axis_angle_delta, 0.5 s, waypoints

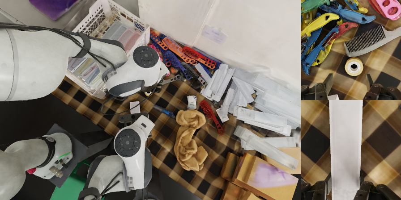R 277 -23 32, -1 0 -100, 65 -76 -1, 49. L 485 59 59, -3 -1 -100, 43 -91 0, 65. Camera 356 -49 755, 14 9 -99, 55 -83 0

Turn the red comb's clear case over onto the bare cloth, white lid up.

right position: 0.2 -0.1 0.4; rotation: 0.05 -0.83 -0.56 0.6; gripper: 1.0
left position: 1.0 -0.3 -0.1; rotation: 0.26 -0.94 -0.24 1.8; gripper: 6.5
